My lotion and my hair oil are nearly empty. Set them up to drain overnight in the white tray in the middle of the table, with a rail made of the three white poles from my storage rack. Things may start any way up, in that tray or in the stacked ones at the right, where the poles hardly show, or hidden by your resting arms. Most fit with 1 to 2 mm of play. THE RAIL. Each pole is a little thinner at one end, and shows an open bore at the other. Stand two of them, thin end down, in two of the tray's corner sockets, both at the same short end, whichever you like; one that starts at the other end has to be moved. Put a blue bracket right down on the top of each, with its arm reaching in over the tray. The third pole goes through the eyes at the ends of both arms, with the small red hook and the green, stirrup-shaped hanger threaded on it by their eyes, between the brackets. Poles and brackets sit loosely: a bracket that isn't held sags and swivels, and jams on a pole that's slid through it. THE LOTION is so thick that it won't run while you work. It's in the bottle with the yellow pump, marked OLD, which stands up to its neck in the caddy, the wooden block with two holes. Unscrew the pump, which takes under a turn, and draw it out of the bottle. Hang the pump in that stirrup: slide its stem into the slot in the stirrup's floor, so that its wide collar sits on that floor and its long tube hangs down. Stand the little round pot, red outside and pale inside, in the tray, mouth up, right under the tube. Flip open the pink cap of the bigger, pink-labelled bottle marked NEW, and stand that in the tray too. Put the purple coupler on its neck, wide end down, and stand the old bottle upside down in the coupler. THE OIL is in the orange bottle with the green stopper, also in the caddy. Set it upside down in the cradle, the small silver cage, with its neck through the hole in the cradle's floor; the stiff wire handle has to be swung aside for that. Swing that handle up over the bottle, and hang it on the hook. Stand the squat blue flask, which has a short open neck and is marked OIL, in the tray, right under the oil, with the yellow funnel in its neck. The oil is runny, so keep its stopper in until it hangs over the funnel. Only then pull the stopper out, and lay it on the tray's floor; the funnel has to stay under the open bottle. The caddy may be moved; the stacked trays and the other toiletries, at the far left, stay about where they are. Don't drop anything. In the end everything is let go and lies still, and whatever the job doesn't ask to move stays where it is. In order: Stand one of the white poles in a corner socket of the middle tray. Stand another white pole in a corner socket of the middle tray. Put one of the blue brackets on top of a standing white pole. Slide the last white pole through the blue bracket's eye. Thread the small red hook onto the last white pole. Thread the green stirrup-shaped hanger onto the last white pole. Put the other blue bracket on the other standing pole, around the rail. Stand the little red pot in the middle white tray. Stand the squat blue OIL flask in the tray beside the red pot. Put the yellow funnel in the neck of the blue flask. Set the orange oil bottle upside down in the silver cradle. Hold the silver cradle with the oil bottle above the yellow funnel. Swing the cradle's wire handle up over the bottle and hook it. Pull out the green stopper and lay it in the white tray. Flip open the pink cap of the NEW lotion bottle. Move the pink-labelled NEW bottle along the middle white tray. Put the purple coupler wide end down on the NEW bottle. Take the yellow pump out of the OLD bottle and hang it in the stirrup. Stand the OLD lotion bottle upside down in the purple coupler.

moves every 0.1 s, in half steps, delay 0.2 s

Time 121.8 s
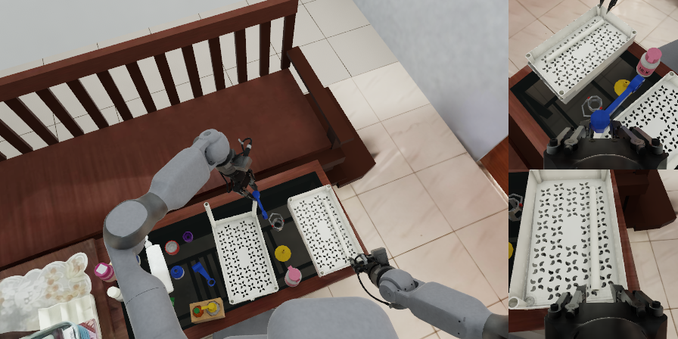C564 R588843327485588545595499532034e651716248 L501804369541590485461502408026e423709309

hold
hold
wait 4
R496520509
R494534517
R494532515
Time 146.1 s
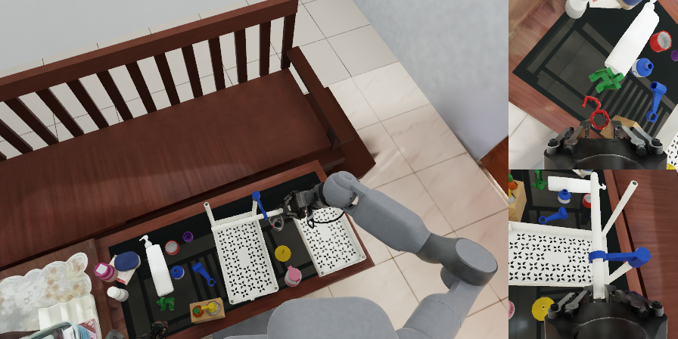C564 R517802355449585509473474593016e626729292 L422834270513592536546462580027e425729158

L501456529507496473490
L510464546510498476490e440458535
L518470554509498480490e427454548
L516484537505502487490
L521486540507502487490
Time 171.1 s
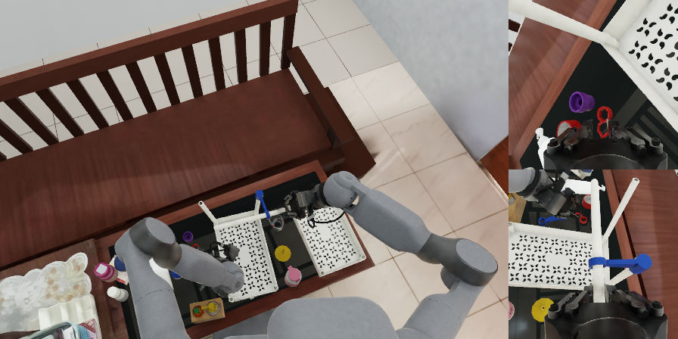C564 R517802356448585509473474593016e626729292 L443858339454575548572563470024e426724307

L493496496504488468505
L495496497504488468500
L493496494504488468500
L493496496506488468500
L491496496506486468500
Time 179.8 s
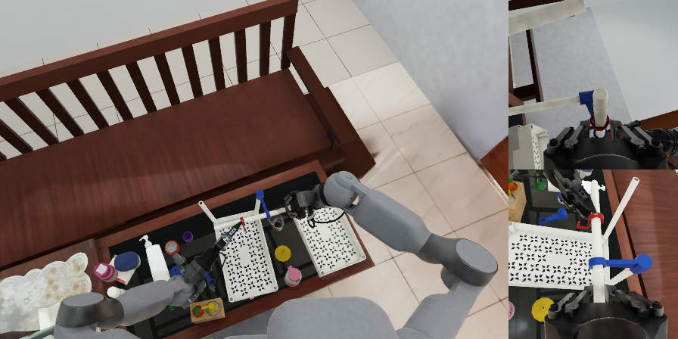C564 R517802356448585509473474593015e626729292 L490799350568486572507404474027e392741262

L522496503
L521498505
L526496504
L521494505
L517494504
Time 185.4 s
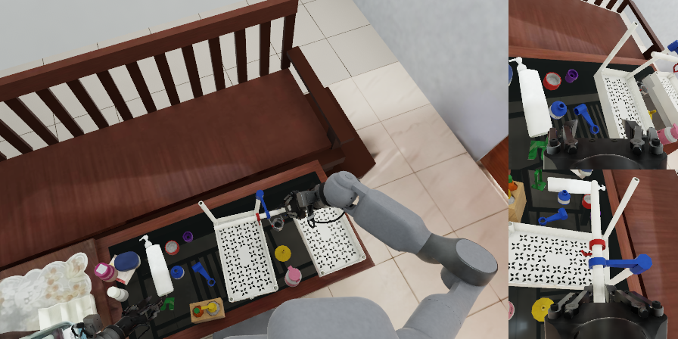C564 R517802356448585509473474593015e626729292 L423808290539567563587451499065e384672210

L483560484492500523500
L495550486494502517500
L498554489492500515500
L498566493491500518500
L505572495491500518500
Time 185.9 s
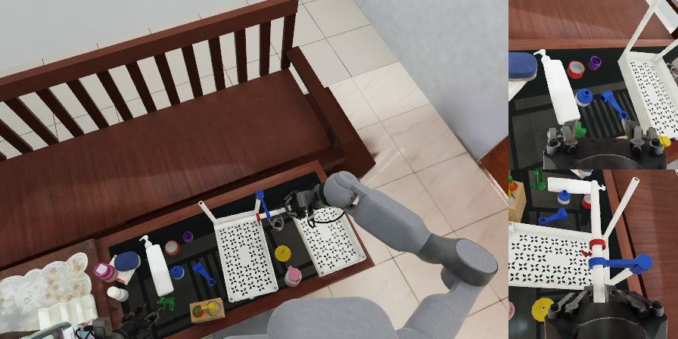C564 R517802356448585509473474593015e626729292 L417822286524578558595469503065e381678215

L501572496493500519500
L499572494493500519500
L499568494493500519500
L501544494495502511500
L501536494496502509500
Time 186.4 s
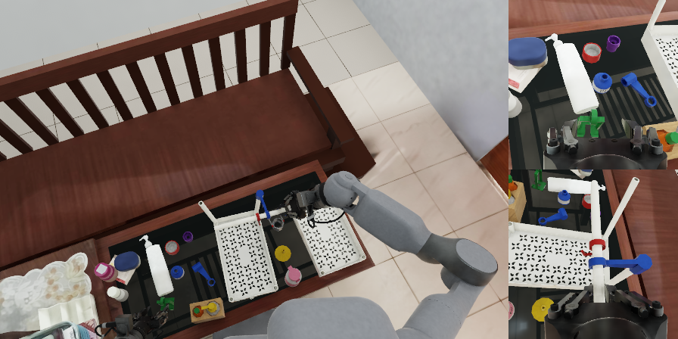C564 R517802356448585509473474593015e626729292 L417840286509584554599487504065e377692223

L491540494495500511500
L501538494494500509500
L496530493496500509500
L498524493497500505500
L496522493497500505500
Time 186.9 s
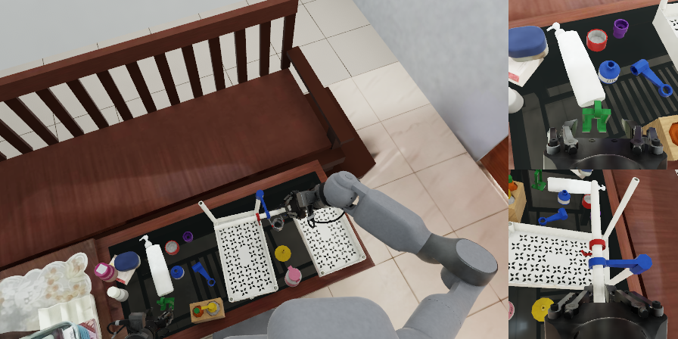C564 R517802356448585509473474593015e626729292 L418847286503586552600494504065e376701228

L495518495497500505500
L498518493497502503500
L495518495497500505500
L493518494497500505500
L499512496
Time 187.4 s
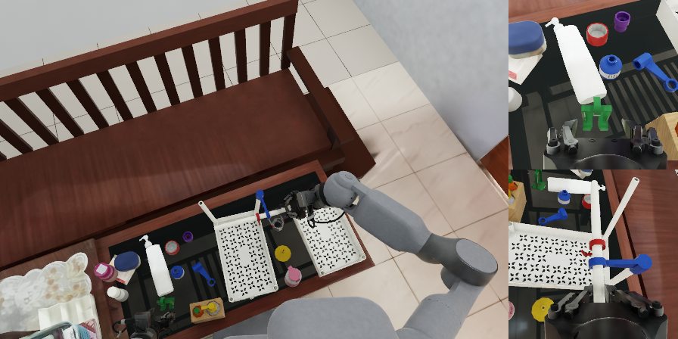C564 R517802356448585509473474593015e626729292 L417852286499586550600498504065e376705231

L496506493
L496504493
L498504493
L497504495
L497504495
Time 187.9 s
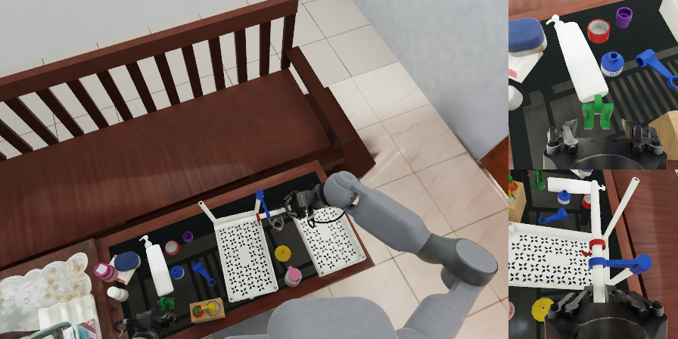C564 R517802356448585509473474593015e626729292 L417853285498587550600500504065e376707231

L497502495
hold
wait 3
L497518512
L497534522
L499530522
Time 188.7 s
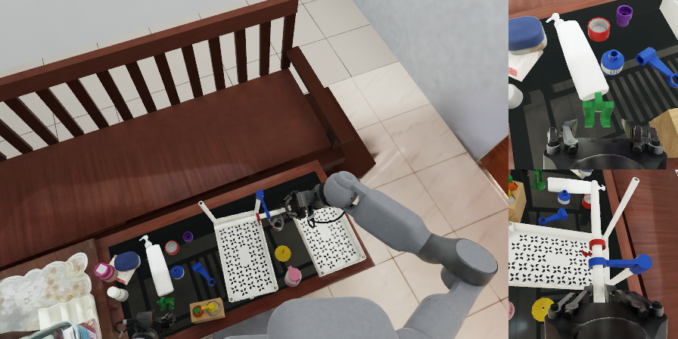C564 R517802356448585509473474593015e626729292 L417855285498587549600500504065e376709232

L499524522
L497522520
L499518520
L498514516
L501512515
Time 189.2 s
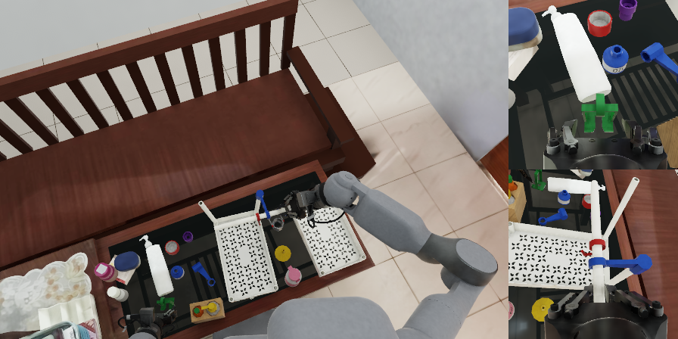C564 R517802356448585509473474593015e626729292 L417861288498587549600500504065e377714235

L501510513
L499510512
L499512514
L499508512
L502502509502498500460
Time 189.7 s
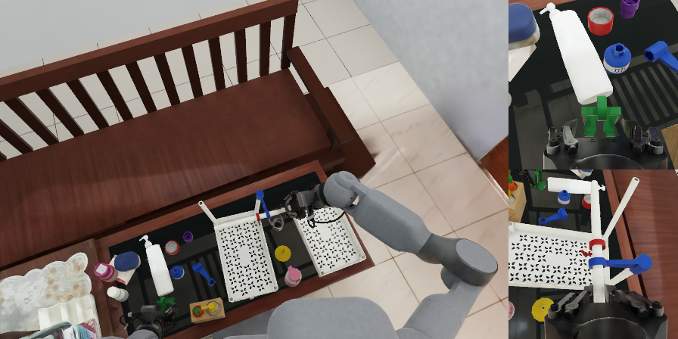C564 R517802356448585509473474593015e626729292 L416865291498587549600500504065e378717237

L501500506502498500460
L503498505502500500460
L501498504500500500460
L503500503500500500460
L503500503500500500460
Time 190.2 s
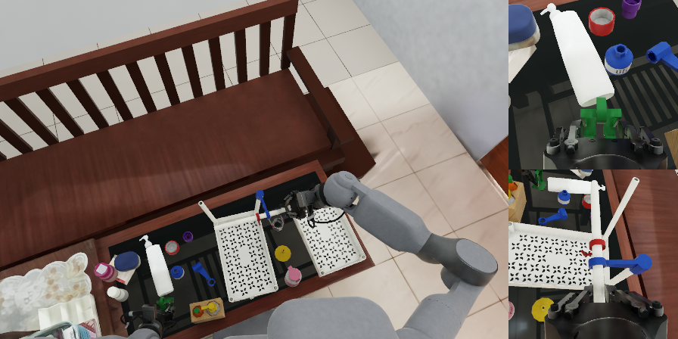C564 R517802356448585509473474593015e626729292 L416866291497587549600501504047e378718237

L501498502
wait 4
L500466500
L500434500
L502410507
L508402510
L526410529502494499490
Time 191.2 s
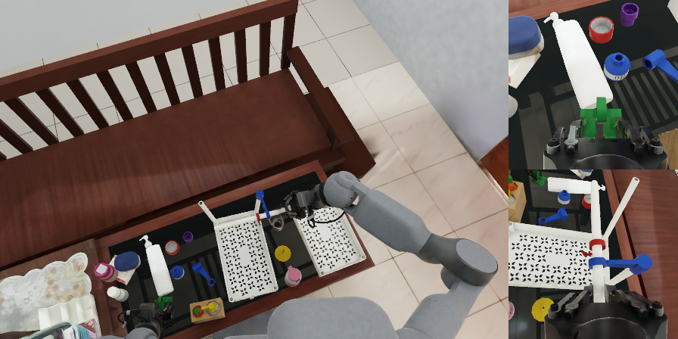C564 R517802356448585509473474593015e626729292 L416857291497587549600501504047e377712235

L538422546504490499490
L559432562505488497490
L558438567505486497490
L562450566505490495490
L554460558503492497490
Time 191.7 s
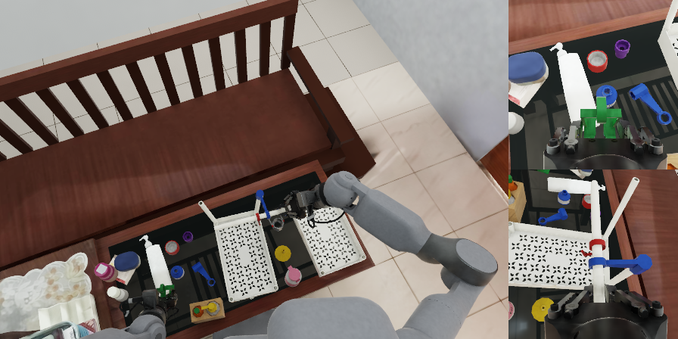C564 R517802356448585509473474593015e626729292 L423838301493587549599501513047e376703230

L545466550502492499490
L548468555502494499490
L549472553500494498490
L546472554503494497490
L546476554
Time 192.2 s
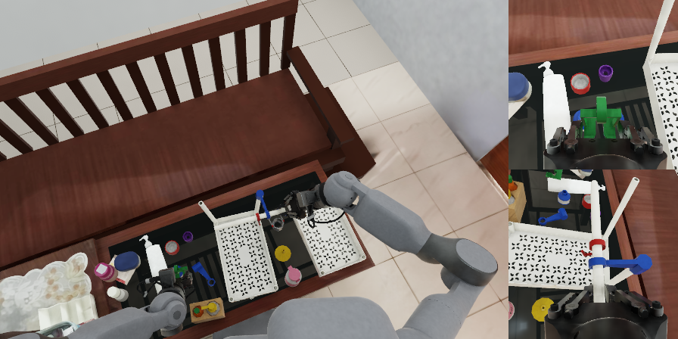C564 R517802356448585509473474593015e626729292 L435829314490586549598500521047e377711238

L548482555500498498490
L544484556e518550544
L542486557500498500490e521550542
L543492554
L543494552499498498490
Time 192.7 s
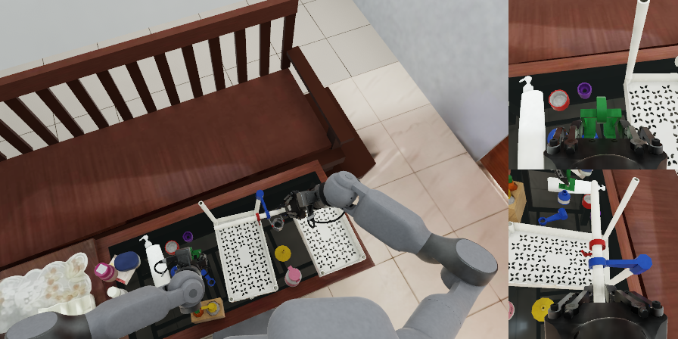C564 R517802356448585509473474593015e626729292 L448823329489587549597498524047e381722250

L524494537
L515494530
L516498527
L520498527
L515498524
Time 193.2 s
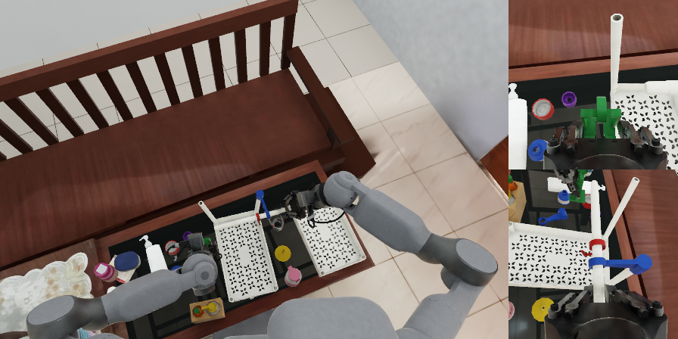C564 R517802356448585509473474593015e626729292 L456822337490587548597497525047e385729259

L510498519498498500490
L508498516
L506498516
L507500512
L505500512
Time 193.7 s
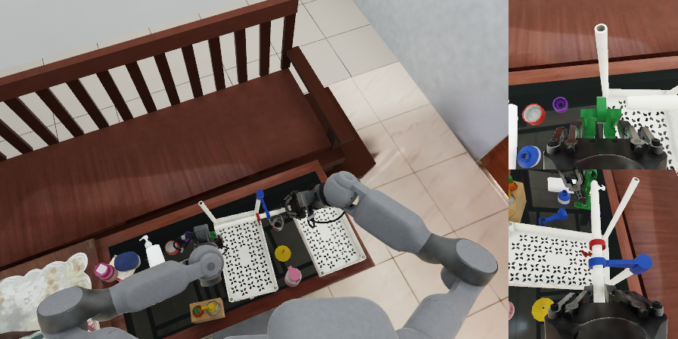C564 R517802356448585509473474593015e626729292 L459821342490588547597497525047e388731264

L505500512
L502500507
hold
hold
hold
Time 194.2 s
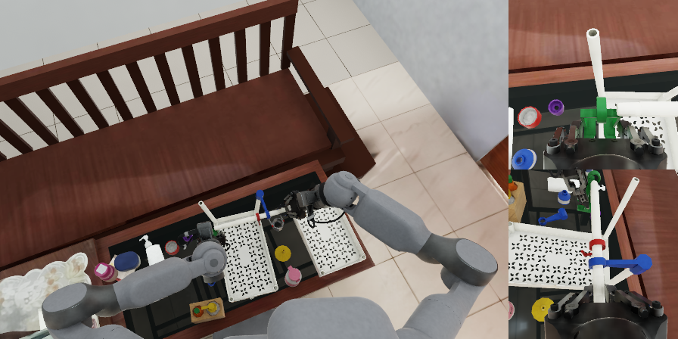C564 R517802356448585509473474593015e626729292 L461821344490587547597497525047e390733266

hold
hold
L504494499500498502490
L513486499499498504490
L514488501
L508494500
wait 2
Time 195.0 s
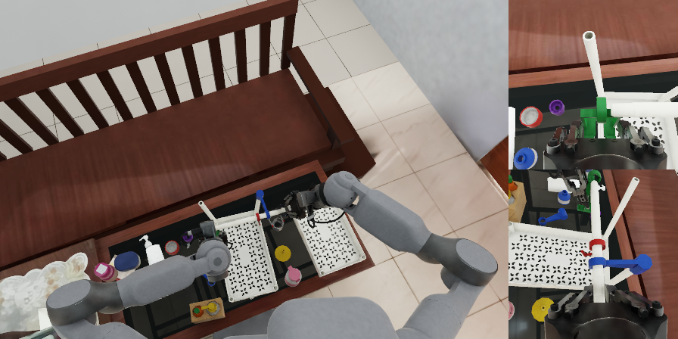C564 R517802356448585509473474593015e626729292 L462819344488588547597499526047e391734268

L504504501
L505508503501500496490
L505512503501502494490
L498510501
L494504499
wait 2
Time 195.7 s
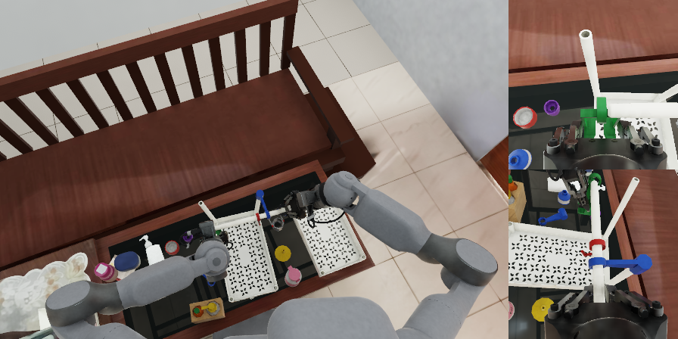C564 R517802356448585509473474593015e626729292 L463820344491587548597496525047e391734268

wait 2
L508502500
L518502502
L523500506
L521500507
L528498511
L536498513
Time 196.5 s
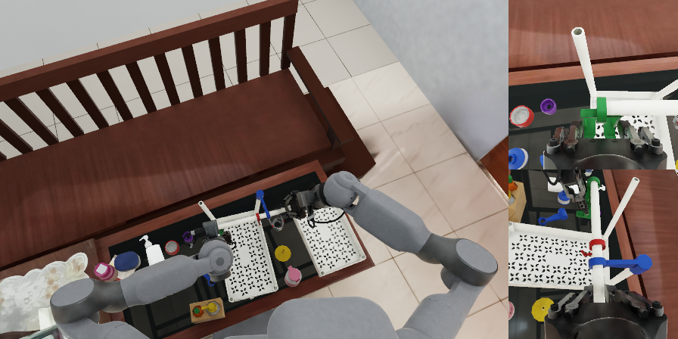C564 R517802356448585509473474593015e626729292 L466821345491588547597496525047e393735270

L548498516e532508545
L548498516e534504547
L540496514
L531498509
L525498508
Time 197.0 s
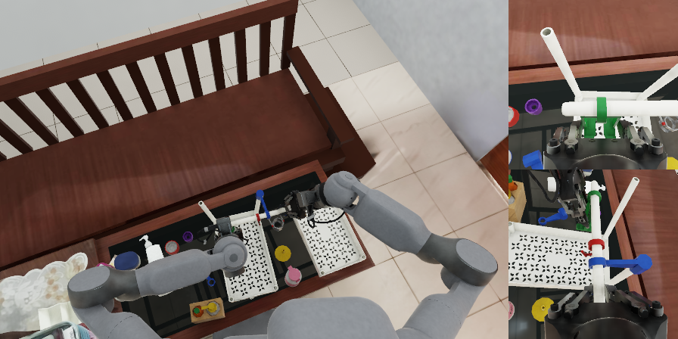C564 R517802356448585509473474593015e626729292 L476820347491588548597496525047e399738278

L523498508
L517498506e514484528
L515498506e513478530
L515498508
L517498508
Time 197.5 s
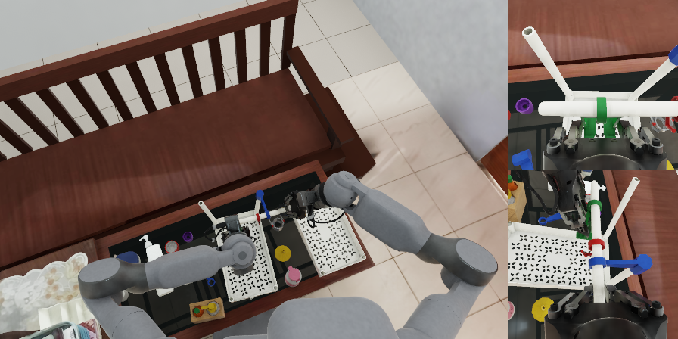C564 R517802356448585509473474593015e626729292 L482820349491588547597496525047e404738284

L515498506
L509498504e509482521
L503500503e504480517
hold
hold
